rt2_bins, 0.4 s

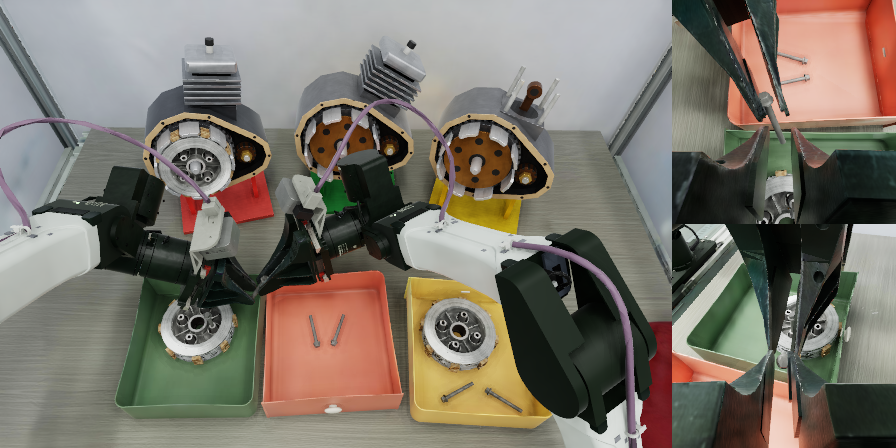R 342 101 129, -37 92 -12, 93 36 -8, 9. L 331 128 117, 2 -89 -45, -100 -3 0, 17. Camera 4 0 709, 60 1 -80, 2 -100 0

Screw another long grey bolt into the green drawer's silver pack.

0 127 134 127 122 130 120 255 123 159 137 127 128 136 206
